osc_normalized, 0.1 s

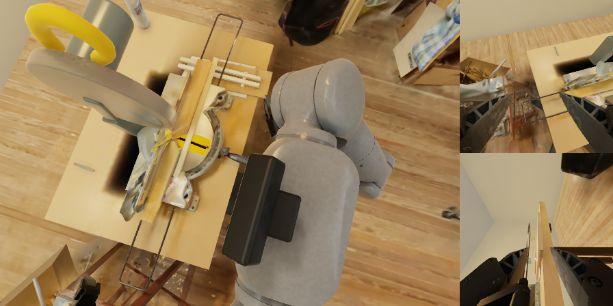R 63 -389 6, 59 -81 -2, -2 1 -100, 35. L 348 305 306, 52 -13 -85, -25 -97 0, 78. Camera 96 -8 848, 5 -16 -99, -96 -29 0

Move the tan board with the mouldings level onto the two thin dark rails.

[0.005, -0.023, 0.000, -0.003, -0.001, -0.009, 0.24, 0.000, 0.000, 0.000, 0.000, 0.000, 0.000, -1.00]
